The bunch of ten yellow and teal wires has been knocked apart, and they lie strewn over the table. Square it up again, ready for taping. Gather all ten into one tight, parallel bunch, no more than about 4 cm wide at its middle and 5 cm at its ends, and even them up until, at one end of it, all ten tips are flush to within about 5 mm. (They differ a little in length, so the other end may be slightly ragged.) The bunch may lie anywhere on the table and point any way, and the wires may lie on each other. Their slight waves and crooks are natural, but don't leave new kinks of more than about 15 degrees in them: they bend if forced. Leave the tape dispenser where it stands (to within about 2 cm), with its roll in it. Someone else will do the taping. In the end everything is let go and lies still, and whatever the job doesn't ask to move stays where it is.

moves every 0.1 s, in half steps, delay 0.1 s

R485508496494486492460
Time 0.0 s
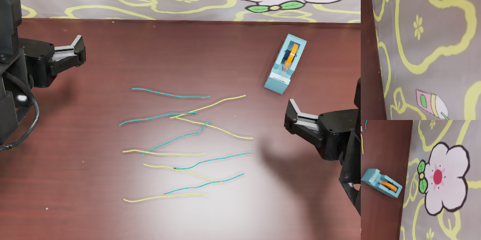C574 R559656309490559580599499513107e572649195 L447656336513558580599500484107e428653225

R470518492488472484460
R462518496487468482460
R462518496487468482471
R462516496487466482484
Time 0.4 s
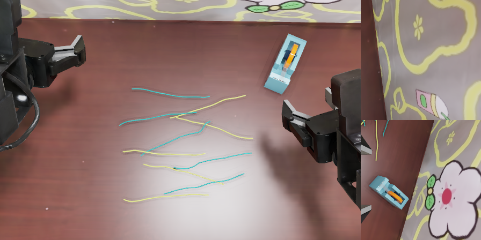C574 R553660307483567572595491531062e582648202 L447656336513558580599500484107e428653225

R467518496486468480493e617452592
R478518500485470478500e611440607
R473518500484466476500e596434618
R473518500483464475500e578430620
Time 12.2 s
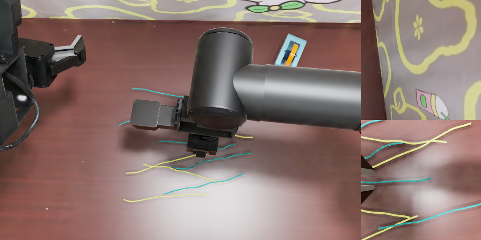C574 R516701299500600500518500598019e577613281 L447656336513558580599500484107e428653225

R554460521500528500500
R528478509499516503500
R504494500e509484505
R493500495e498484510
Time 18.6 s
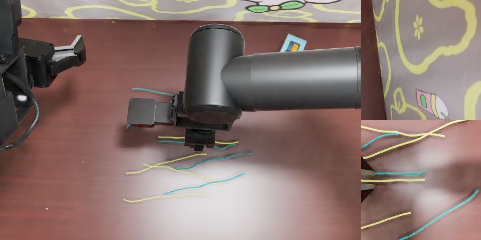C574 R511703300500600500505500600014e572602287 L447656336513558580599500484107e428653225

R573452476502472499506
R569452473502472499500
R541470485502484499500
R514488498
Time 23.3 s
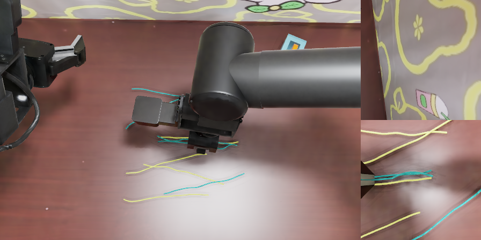C574 R513705299500600501516499599001e573603287 L447656336513558580599500484107e428653225

R502510499
R502506499
R502504499
hold
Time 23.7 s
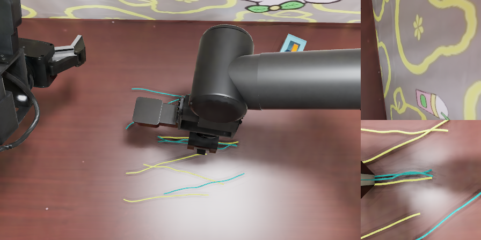C574 R513706299500600501516499599001e572604287 L447656336513558580599500484107e428653225

R500504500500500500514
R500502500500500500509
R502488499500500500508
R502474499
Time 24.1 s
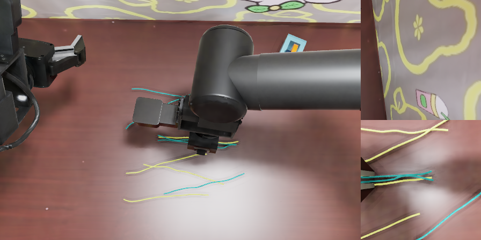C574 R513706299500600500516500599010e572603287 L447656336513558580599500484107e428653225

R484466494500484500508e489466514
R466466485501466502507e471458518
R458468478503458501505
R464468475502460499500
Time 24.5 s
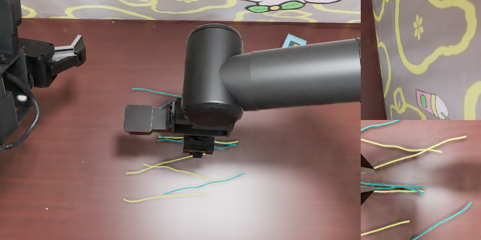C574 R508699296500600500497500600018e569598289 L447656336513558580599500484107e428653225

R478480486502476499500
R494492501502492499500
R502500504
hold
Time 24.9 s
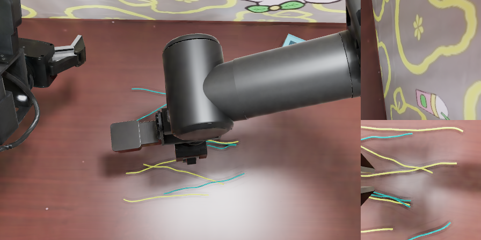C574 R505697293500600500487500599018e566594291 L447656336513558580599500484107e428653225

hold
hold
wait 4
R494512492500494500500
R486526485500486500500
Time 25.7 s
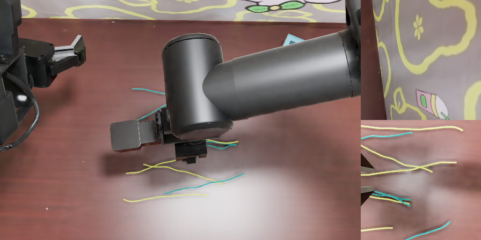C574 R504698294500600501485499599018e564594291 L447656336513558580599500484107e428653225

R486538480498482501500
R490544480498482501500
R498538487499492498500e494534492
R502528490e502538490
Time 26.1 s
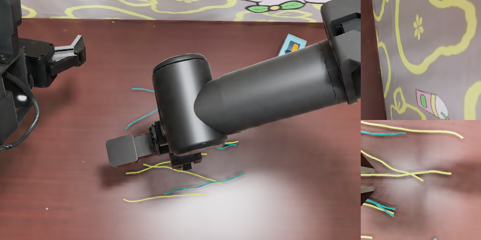C574 R502704292499600501475499597018e562596291 L447656336513558580599500484107e428653225

R500518491
R502512495
R501508497
R500508496
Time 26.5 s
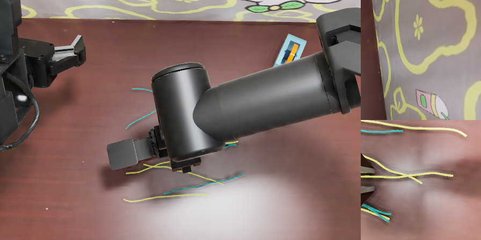C574 R502707291500600501475499597018e562601289 L447656336513558580599500484107e428653225

R500506496498500501482e508518494
R501504497498500501482e510518493
R502502495500500500491
R501500493
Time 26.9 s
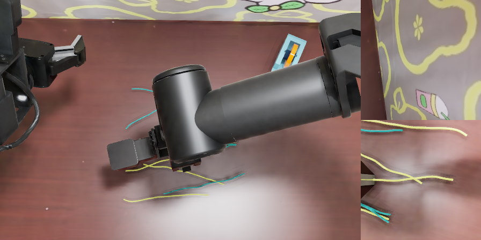C574 R502708292499600501475499597001e563602289 L447656336513558580599500484107e428653225

R503486492
R502472495
R533458504500518500500
R565452506500534500500e583510483
